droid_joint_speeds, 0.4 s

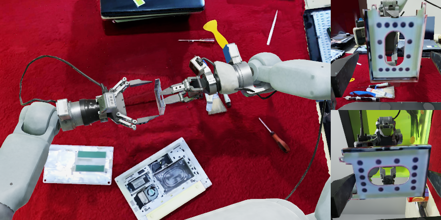R joints -13 46 -75 65 115 -31 -69, 380 -41 290, 1 100 5, 0 5 -100, 92. L joints 34 -52 29 -69 -46 -27 65, 382 -27 294, -9 -99 -6, -100 9 0, 90. Camera 130 24 1329, 20 -6 -98, -30 -95 0

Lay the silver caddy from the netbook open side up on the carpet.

[0.00, 0.00, 0.00, 0.00, 0.00, 0.01, 0.00, 0.31, 0.01, -0.01, 0.00, -0.03, 0.02, 0.02, -0.06, 0.50]
